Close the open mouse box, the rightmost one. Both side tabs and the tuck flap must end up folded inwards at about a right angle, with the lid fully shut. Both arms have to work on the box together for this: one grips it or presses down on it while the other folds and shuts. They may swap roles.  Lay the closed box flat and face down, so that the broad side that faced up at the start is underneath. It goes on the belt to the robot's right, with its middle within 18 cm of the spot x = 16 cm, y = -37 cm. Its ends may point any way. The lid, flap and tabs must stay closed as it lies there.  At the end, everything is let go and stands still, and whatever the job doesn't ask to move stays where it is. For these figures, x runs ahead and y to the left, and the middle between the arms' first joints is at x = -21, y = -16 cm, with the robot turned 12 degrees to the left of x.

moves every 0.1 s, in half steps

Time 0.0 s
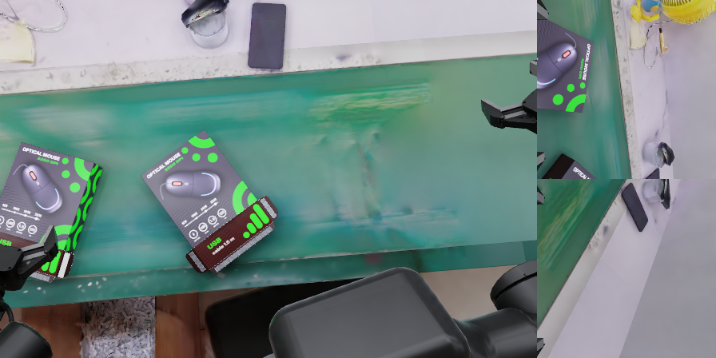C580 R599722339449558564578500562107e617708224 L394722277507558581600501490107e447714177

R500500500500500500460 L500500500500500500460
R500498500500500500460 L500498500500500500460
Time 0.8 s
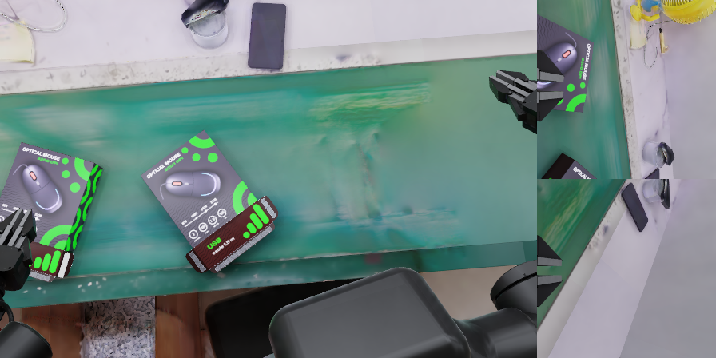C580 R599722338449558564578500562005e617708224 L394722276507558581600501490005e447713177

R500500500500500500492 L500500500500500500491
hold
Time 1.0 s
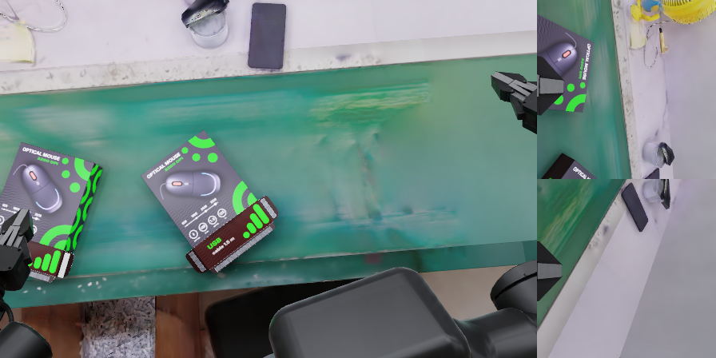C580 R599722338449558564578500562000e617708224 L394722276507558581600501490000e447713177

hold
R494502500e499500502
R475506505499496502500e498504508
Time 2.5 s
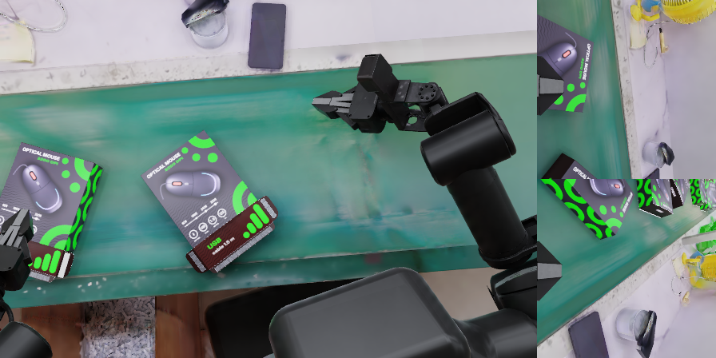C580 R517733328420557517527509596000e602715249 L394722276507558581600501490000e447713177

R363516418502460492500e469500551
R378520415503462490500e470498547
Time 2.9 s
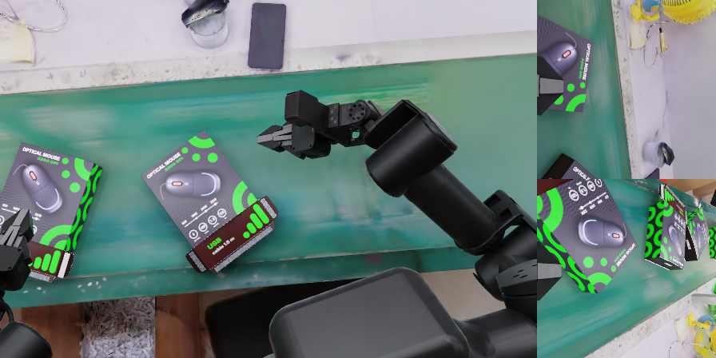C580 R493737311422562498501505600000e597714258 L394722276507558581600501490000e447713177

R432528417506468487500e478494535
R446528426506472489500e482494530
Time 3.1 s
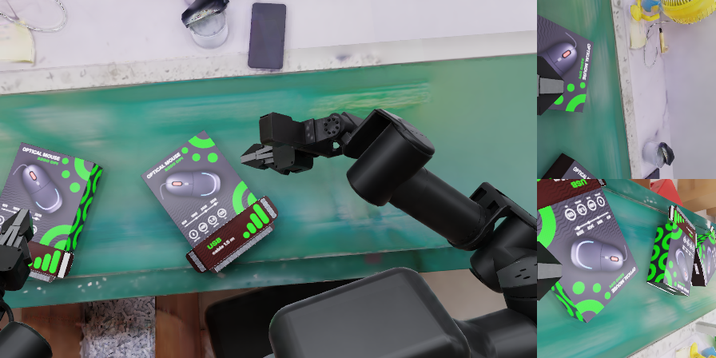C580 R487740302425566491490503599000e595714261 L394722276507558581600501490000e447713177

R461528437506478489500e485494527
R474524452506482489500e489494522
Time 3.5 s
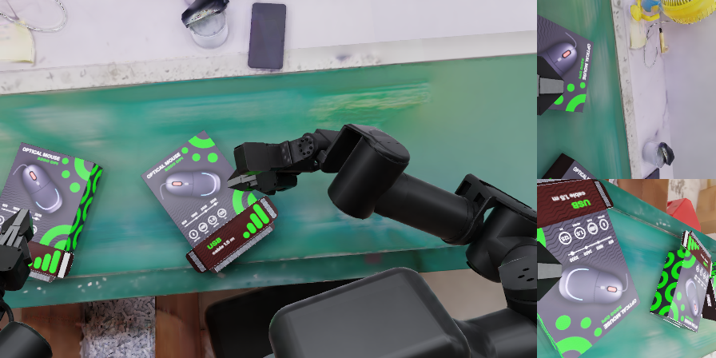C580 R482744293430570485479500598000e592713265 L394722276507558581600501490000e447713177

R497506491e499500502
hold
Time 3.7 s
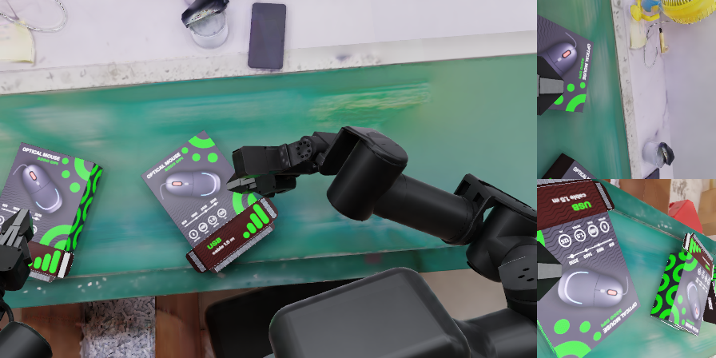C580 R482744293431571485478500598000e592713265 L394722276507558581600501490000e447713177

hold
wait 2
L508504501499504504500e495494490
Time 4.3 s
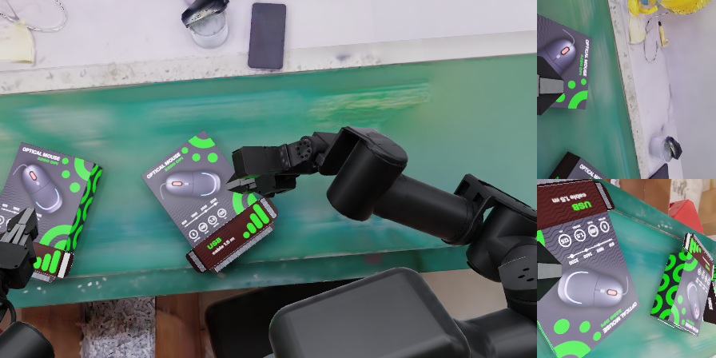C580 R482744293431571485478500598000e592713265 L396723277508560580599506486000e445712175

L621568497478550522500e457436417
L665588477477560518500e451418411
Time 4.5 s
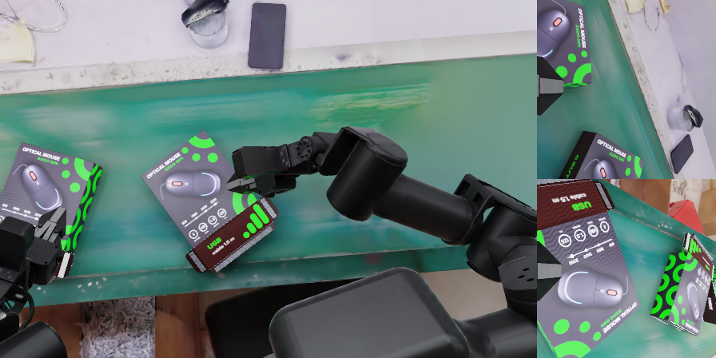C580 R482744293431571485478500598000e592713265 L411730278518567572592515463000e439704165

L701600449479566506500e449406418
L717596421481564494500e447402435
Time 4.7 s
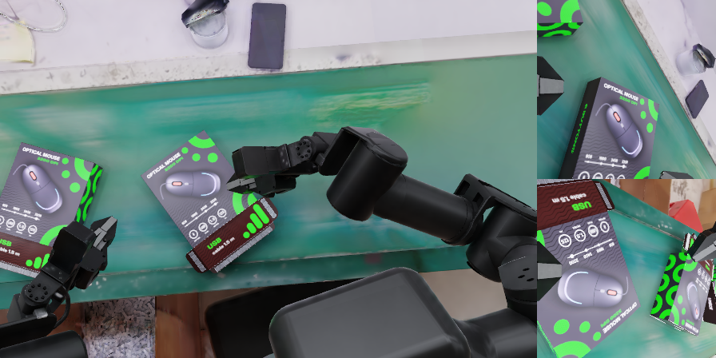C580 R482744293431571485478500598000e592713265 L432739273532572562581514442000e434694157

L706578402482554484500e452410453
L670552403483540480500e461428473
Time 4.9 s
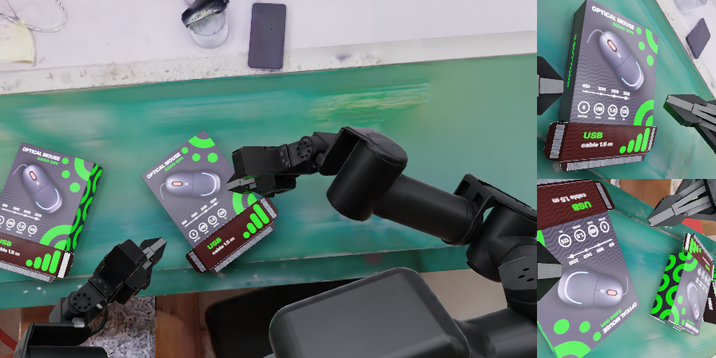C580 R482744293431571485478500598000e592713265 L448745266543572554572508431000e430687153

L607530429488524486500e475456486
L546512467494510494500e492480493
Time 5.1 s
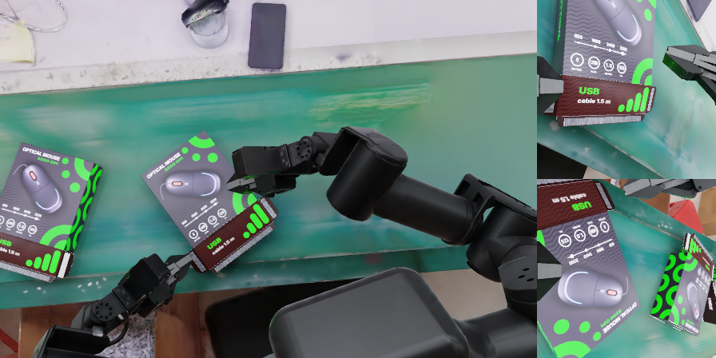C580 R482744293431571485478500598000e592713265 L460748258552572545565501424000e427682152

L512504489
L503500497
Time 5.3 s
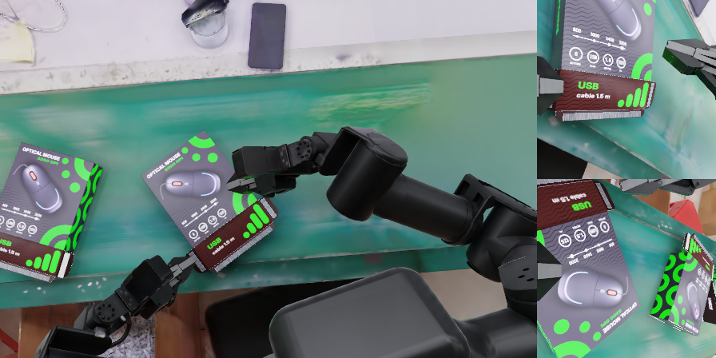C580 R482744293431571485478500598000e592713265 L461749257553572545564500424000e427682152

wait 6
R500526500 L497514503
R500550500 L494526504
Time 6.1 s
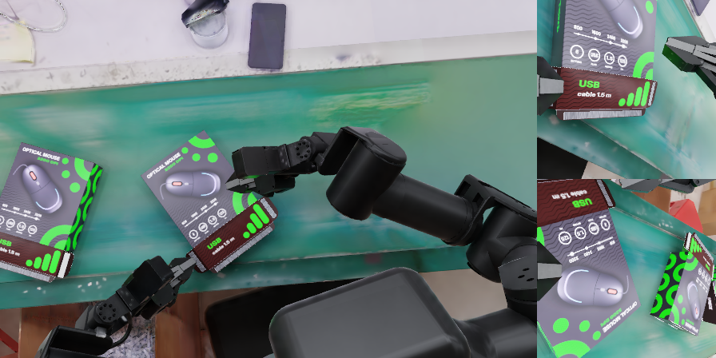C580 R481747293430570485478499597000e593713265 L461750257553572544564499424000e427682152

R503554497 L494530506
R503542497 L494530506
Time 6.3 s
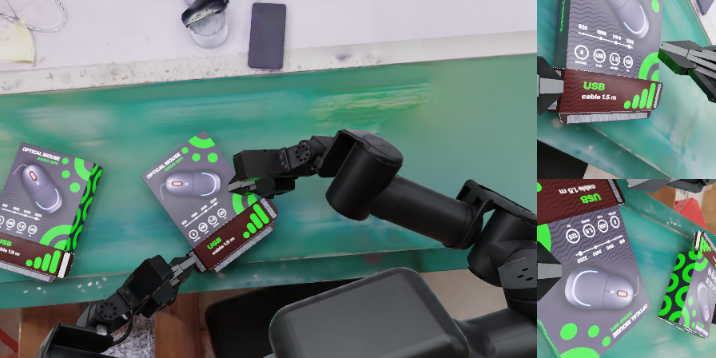C580 R481752293431571485478499597000e593714263 L461753258553572544565499424000e427683153

R505528497 L496536507
R509522499 L499544504
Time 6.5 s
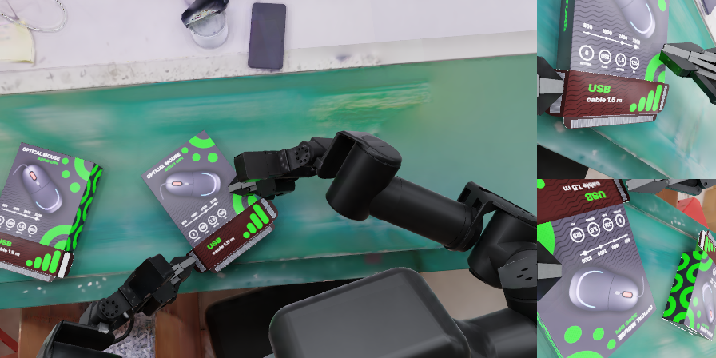C580 R482754293431570485477499597000e593714263 L460757258553572544565500424000e426685154

R506512500 L502542507
R506508500 L501536509
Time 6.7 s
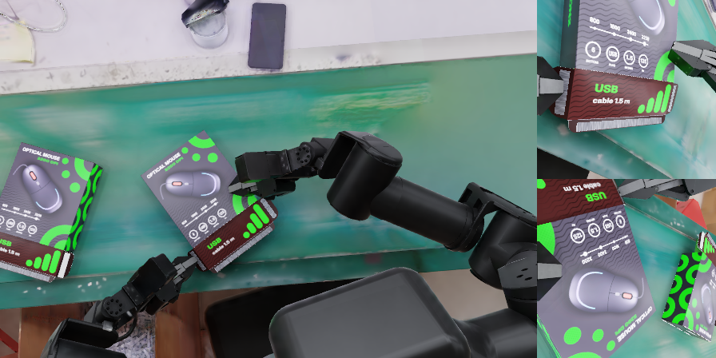C580 R482754293430570484477499597000e594714262 L460761258553572544564499424000e426686156

R506508500 L503522511
R506508500 L506512513
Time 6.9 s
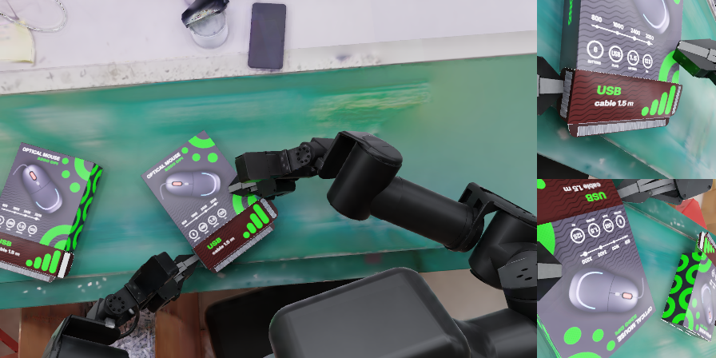C580 R482754293430570484477499597000e594714262 L461763259553572544564499423000e426688157

R506508500 L511504512
R506508500 L509502511
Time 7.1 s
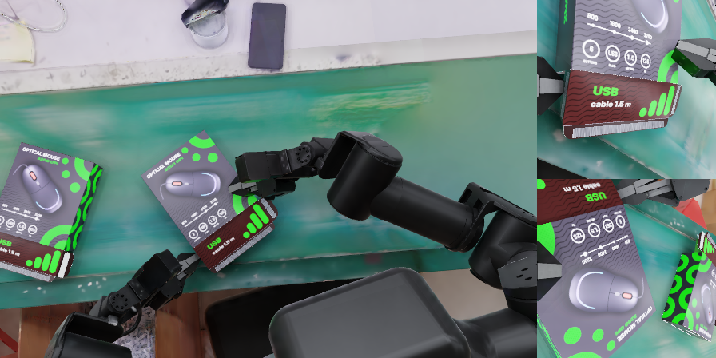C580 R482754293430570484477499597000e594714262 L461764260553573544564499424000e427689158

R506508500 L506500508
R506508500 L504498506
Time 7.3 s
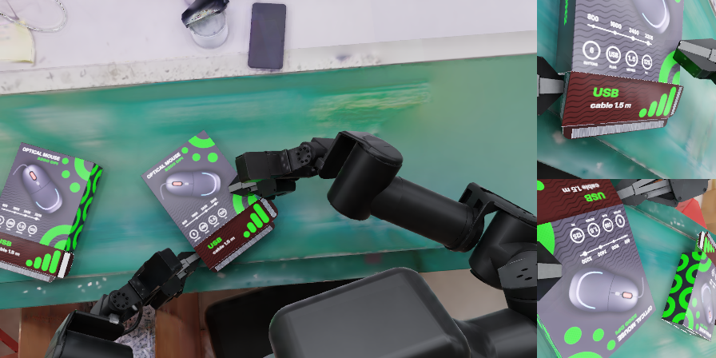C580 R482754293430570484477499597000e594714262 L461764261553573544565499424000e427689158

R504508499 L492494493
R504508499 L480490483
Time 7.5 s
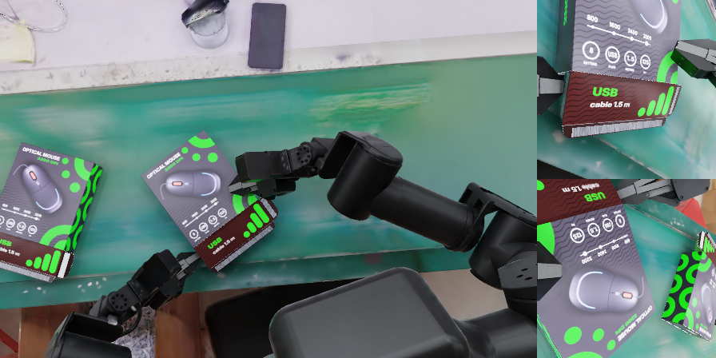C580 R482754293430570484477499597000e594714262 L461763260553572544564500423000e427688157

R504508499 L482472486
R504508499 L492456493
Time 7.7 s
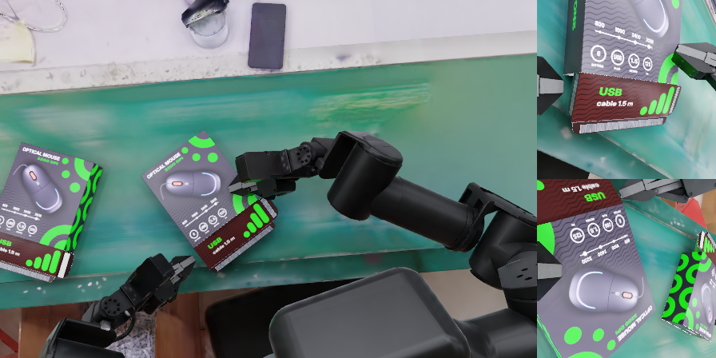C580 R482754293430570484477499597000e594714262 L459760258553572544565499424000e426686156

R504508499 L494450525
R504508499 L491456548
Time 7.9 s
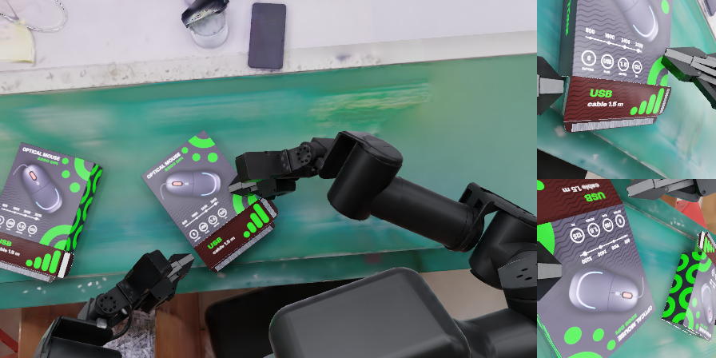C580 R482754293430570484477499597000e594714262 L459756261553572544565498424000e425686157

R504508499 L488460557
R504508499 L493474535
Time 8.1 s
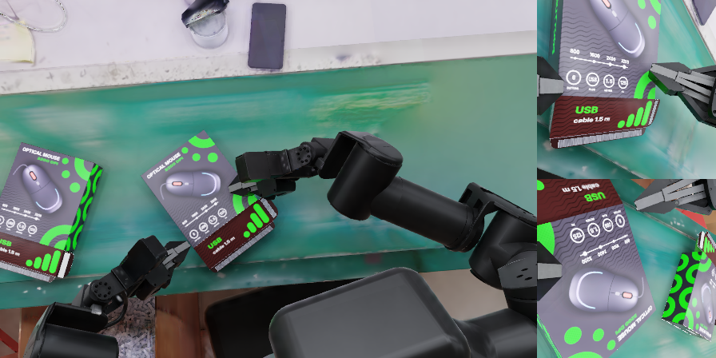C580 R482754293430570484477499597000e594714262 L458753265553572544565499424000e423687159

R504508499 L495480528
R504508499 L495480528
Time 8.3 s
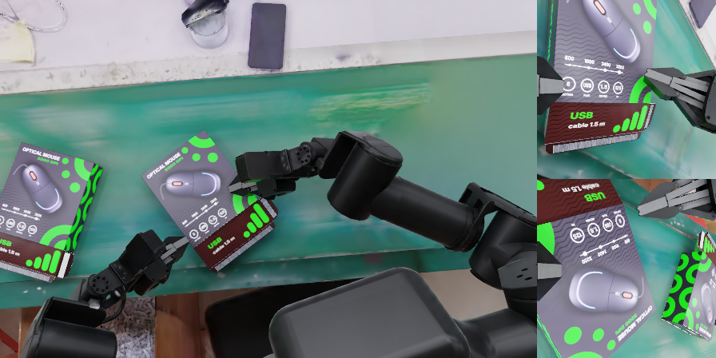C580 R482754293430570484477499597000e594714262 L457751268553572544565499424000e422688162

R504508499 L495478530
R504508499 L496482524
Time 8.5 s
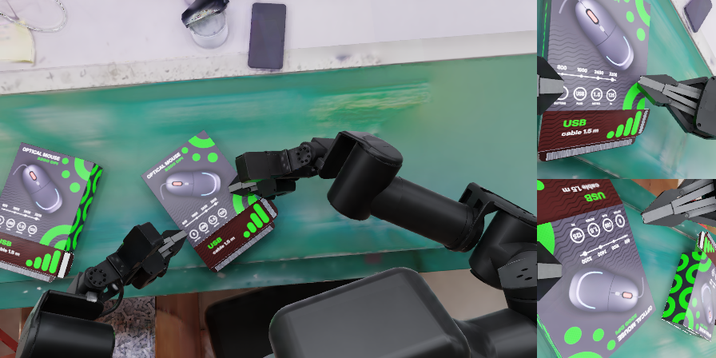C580 R482754293430570484477499597000e594714262 L457749270553572544565499424000e421689164

R504508499 L498486520
R504508499 L499488516
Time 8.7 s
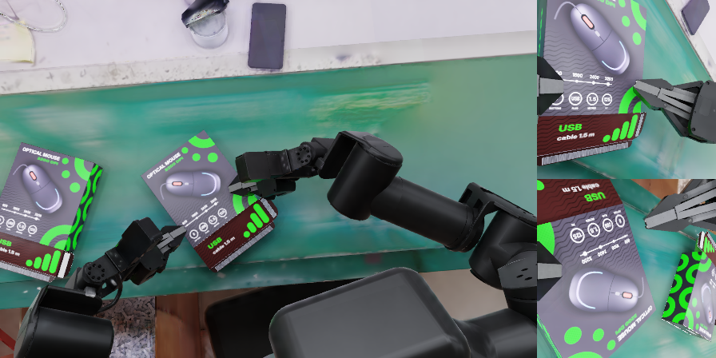C580 R482754293430570484477499597000e594714262 L456748272553572544565499424000e421689165

R504508499 L500490513
R504508499 L498492512
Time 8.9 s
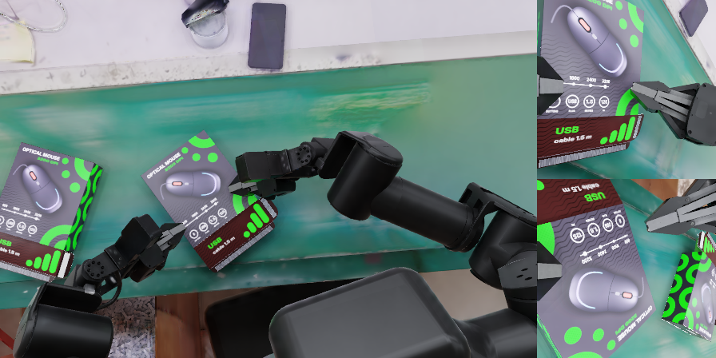C580 R482754293430570484477499597000e594714262 L456747273553572544565499424000e420690166

R504508499 L498492512
R504508499 L499492510
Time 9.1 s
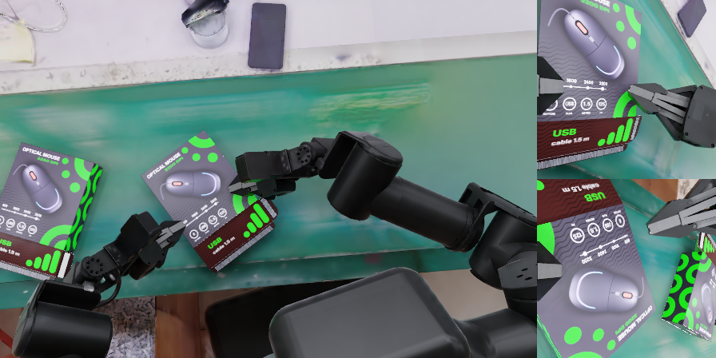C580 R482754293430570484477499597000e594714262 L456746274553572544565500424000e420690167

R504508499 L499494510
R504508499 L500496506
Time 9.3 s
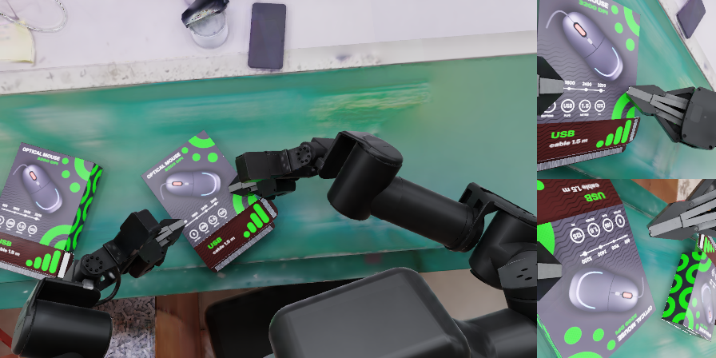C580 R482754293430570484477499597000e594714262 L456746275553572545565500424000e419690168

R504508499 L499498504
R504508499
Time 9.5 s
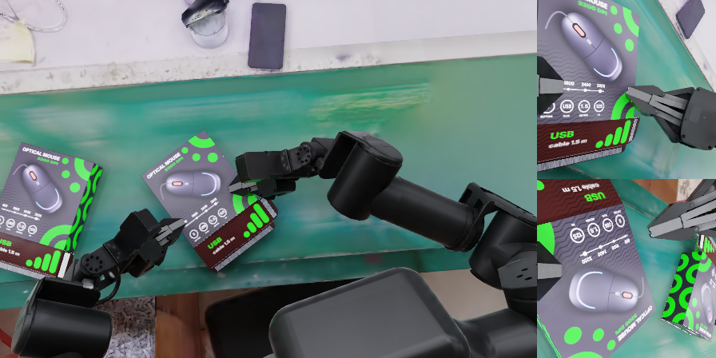C580 R482754293430570484477499597000e594714262 L456746275553572545564500424000e419690168

R504508499
R504508499
R504508499
R504508499
R504508499
R504508499
R508482496499500496500 L492514525
R509458492502498494500 L482528549
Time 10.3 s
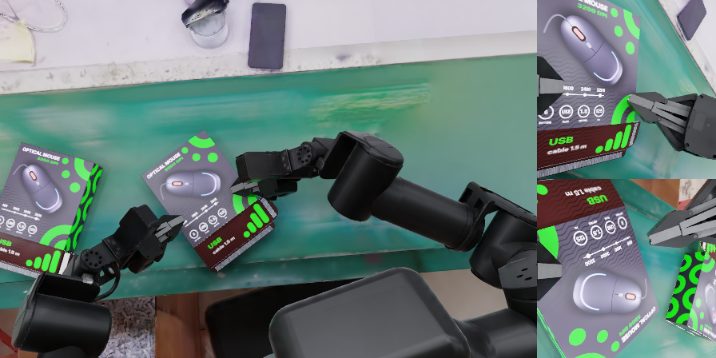C580 R483753293432572484478500597000e594713263 L455748278553572544564499424000e419692171

R502438492506494496500 L476534562
R507440479509488490500 L486528537
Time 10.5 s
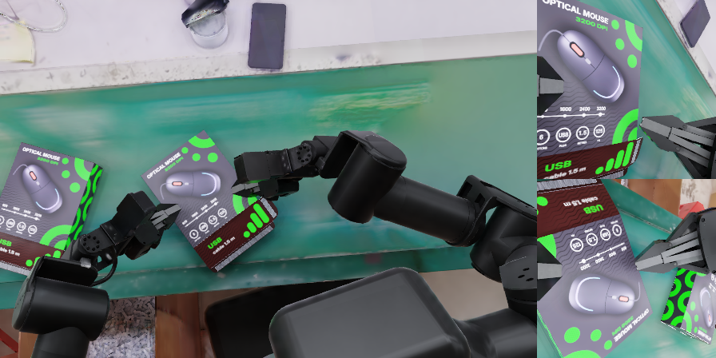C580 R484747291435574484475499597000e594712266 L453751283553572544564499423000e418694176

R516450469514482483500 L498522514
R519456462517478480500 L499522497
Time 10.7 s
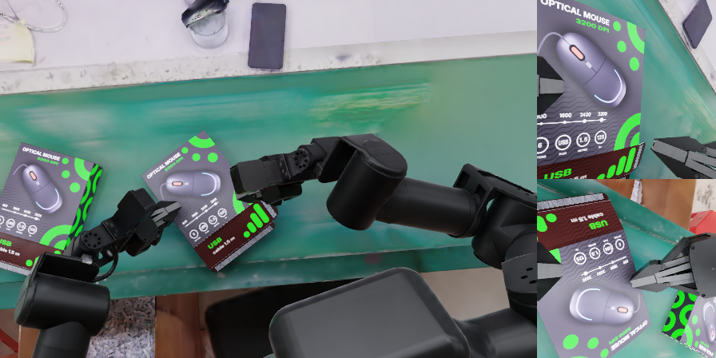C580 R487743288441579484469497595000e593709272 L452753284553572544564500423000e418695177

R518458464519478481500 L491522495
R516460463516480482500 L490518493
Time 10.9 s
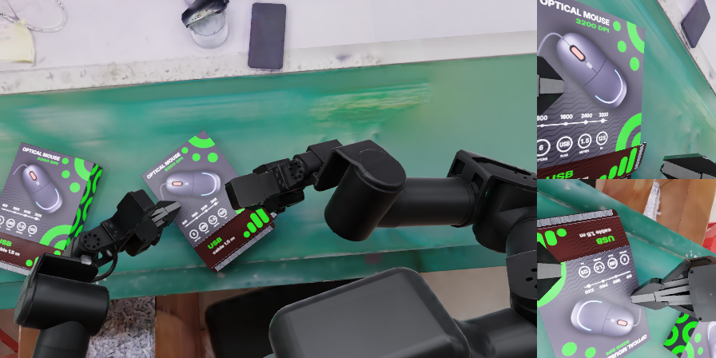C580 R489740284449584484462494592000e592706278 L452753284554571545563500423000e418695177

R515464467514482483500 L490520491
R510472476512486489500 L489522490
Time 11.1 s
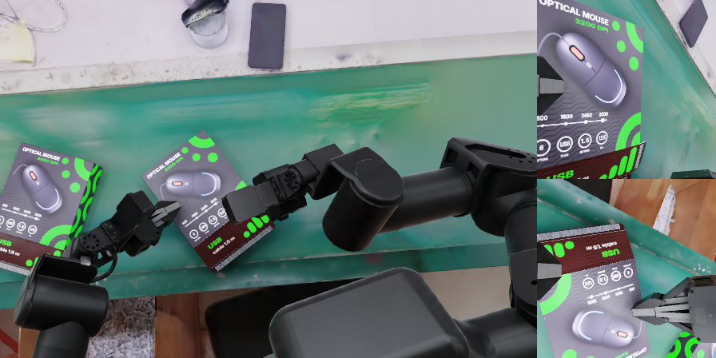C580 R491737281455588485457493590000e590702283 L452753284555570545563501422000e419695176

R501484490508492496500 L482520486
R497494495 L475520479497494501500
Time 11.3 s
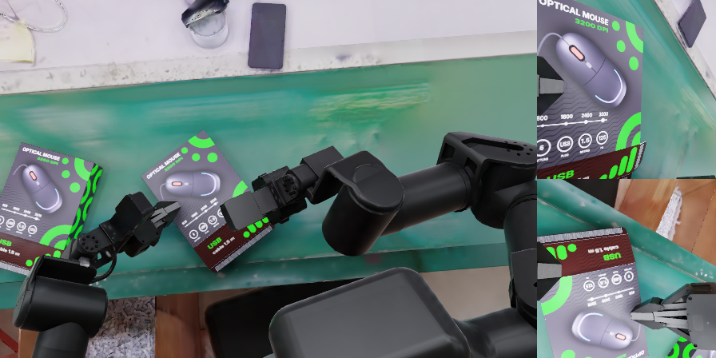C580 R491736280456589486455491589000e589701286 L452753284555570546563501422000e419695176

R499496497 L472520476495494503500
R499496497e499508491 L472520476493496502500
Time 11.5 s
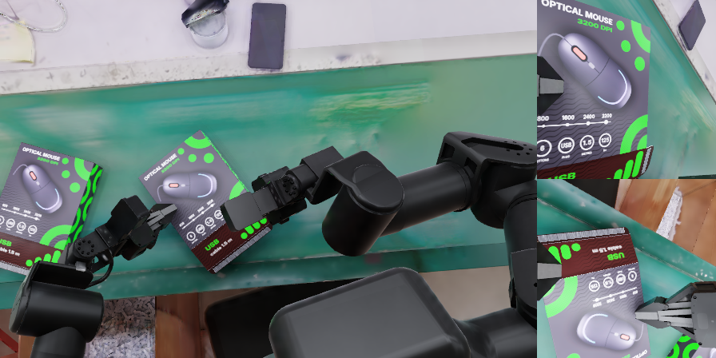C580 R491736281456589487455491589000e589701285 L450753283555569547564501423000e419694174

R498496499e499510489 L473522479492498504500
R497502495 L478520483494496504500
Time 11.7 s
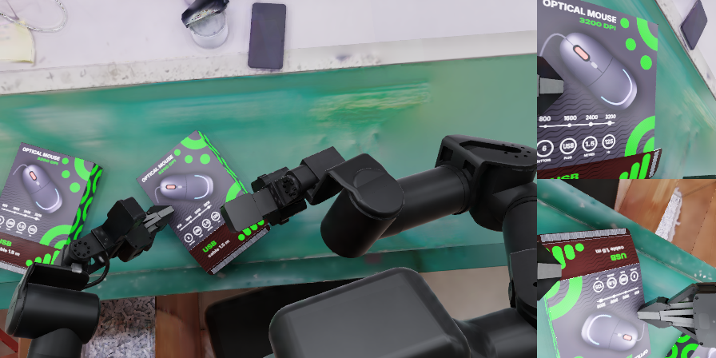C580 R491735280456589486454491589000e589701285 L449753282555570546563501423000e418693174

L480522483495496503500
L481522481495496503500
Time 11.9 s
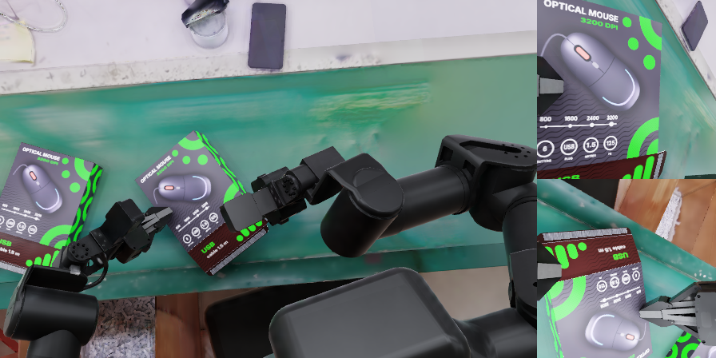C580 R491735280456589486455491589000e589701285 L448753281555569547564501423000e418693173

L481522481495496503500
L481522481495498503500
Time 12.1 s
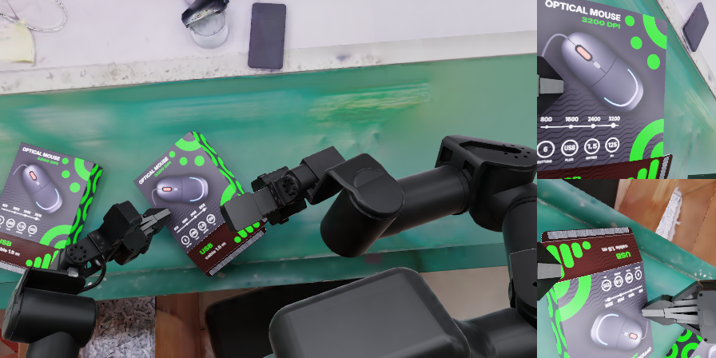C580 R491735280456589486455491589000e589702284 L447754281555569547564502423000e418692172

L484520484493498502500
L486520485493496502500
